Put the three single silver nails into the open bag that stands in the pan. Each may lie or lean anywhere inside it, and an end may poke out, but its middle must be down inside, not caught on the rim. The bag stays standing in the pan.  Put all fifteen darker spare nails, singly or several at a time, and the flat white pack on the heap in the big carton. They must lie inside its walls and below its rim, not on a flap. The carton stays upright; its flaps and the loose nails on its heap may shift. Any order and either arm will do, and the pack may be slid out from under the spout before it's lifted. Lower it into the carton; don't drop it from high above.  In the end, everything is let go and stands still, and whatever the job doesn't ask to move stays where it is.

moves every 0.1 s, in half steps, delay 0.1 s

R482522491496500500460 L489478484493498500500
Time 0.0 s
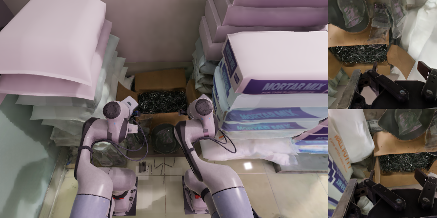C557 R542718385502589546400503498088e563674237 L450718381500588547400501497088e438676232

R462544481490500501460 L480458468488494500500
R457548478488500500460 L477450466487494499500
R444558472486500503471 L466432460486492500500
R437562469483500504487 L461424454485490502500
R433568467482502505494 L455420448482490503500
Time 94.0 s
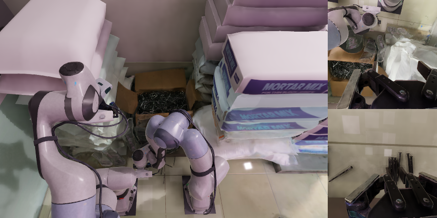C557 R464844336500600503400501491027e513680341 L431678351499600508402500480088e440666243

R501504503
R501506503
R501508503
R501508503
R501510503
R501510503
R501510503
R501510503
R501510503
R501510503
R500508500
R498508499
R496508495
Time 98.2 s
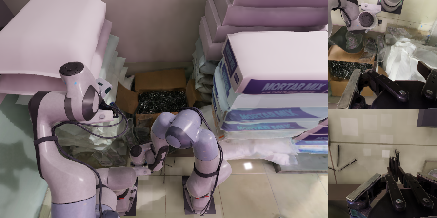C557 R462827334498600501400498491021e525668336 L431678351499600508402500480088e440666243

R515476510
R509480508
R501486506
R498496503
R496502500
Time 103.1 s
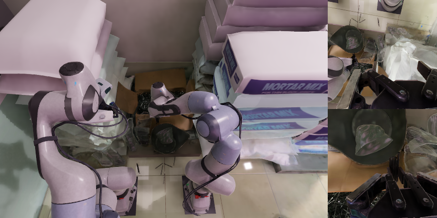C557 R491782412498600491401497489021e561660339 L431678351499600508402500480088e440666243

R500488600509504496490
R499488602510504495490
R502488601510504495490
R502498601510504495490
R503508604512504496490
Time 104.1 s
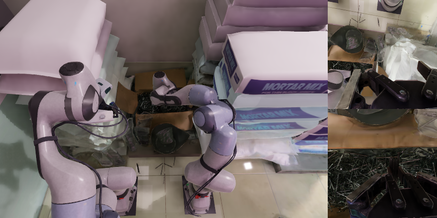C557 R494782440498600500401498489021e561669351 L431678351499600508402500480088e440666243

R501490487
R504490490
R504490490
R494488498504504486490
R485484509509506475490
R478492538509506470490
R475498569511506471490
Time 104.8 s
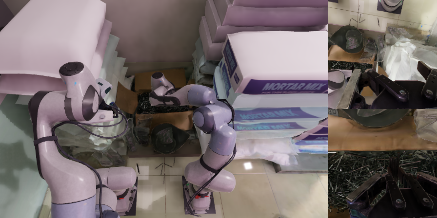C557 R492781439503600501401503489021e559670352 L431678351499600508402500480088e440666243

R479506577508506479490
R489540573506506487490
R499564561503506492490
R504574550502506494490
R502568537503506495490
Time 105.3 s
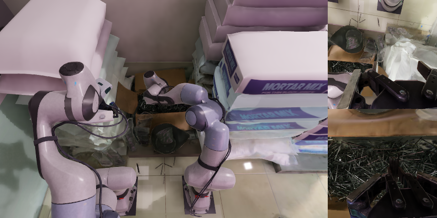C557 R489785447512599503401512489021e552676358 L431678351499600508402500480088e440666243

R497554531505506496490
R494540527507504497490
R495528523508504495490
R497518524508504495490
R498514522508504495490
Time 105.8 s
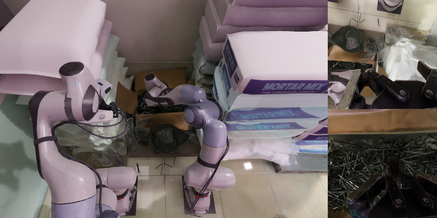C557 R489795449511599501401512490021e552683363 L431678351499600508402500480088e440666243

R498514522508504495490
R498518522508504495490
R498522522508502495490
R498522522508502495490
R498516522508504495490
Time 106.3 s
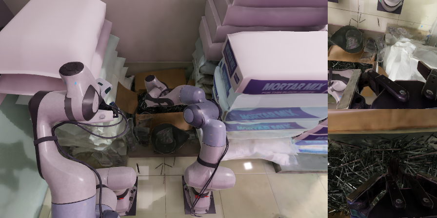C557 R489798449512599501401512490021e551684363 L431678351499600508402500480088e440666243

R498510522508504495490
R496504521508504495490
R496502521508504495490
R497502519508504495490
R499502521508502495490
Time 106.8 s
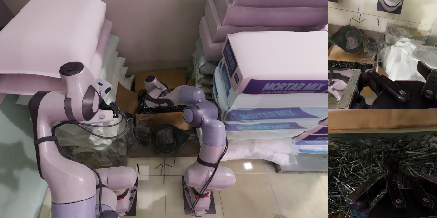C557 R489799449512599502401512490021e551685364 L431678351499600508402500480088e440666243

R498502515507502497490
R498502511
R498502506
hold
hold
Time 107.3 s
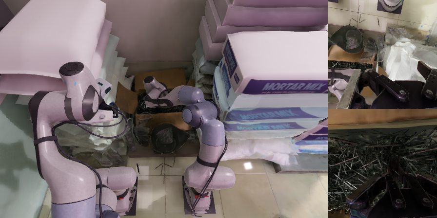C557 R489800451514599505401514492021e550686364 L431678351499600508402500480088e440666243

hold
hold
hold
R501500498500500500516
R501498498500500500516
R501498498500500500516
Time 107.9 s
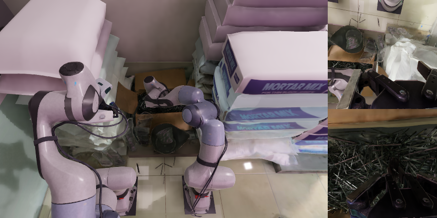C557 R489800452513599505401514492025e550686365 L431678351499600508402500480088e440666243

R501498498500500500508
hold
hold
hold
hold
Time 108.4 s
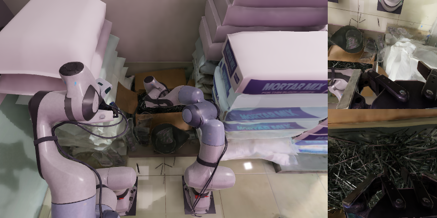C557 R489800452513599505401514492037e550685364 L431678351499600508402500480088e440666243

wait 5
R503464495
R503430492
R509392470
R519368448
R529384417491496499500
R540410395487490501500
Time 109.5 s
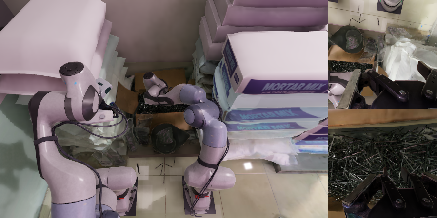C557 R488787452512599507401513493037e552680360 L431678351499600508402500480088e440666243

R546438387485486502500
R549468382483486504500
R547484381484486506500
R544492383486486508500e513428409
R537496382487486506500e504432405
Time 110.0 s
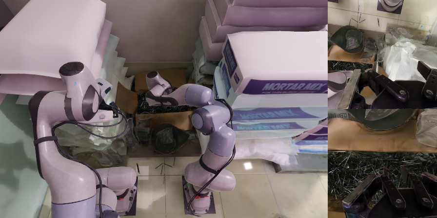C557 R494777435509600500401509485037e557667348 L431678351499600508402500480088e440666243

R535496382490486505500
R527494382490486505500
R520496383490486505491
R516498385490486505491
R512502389491486506492
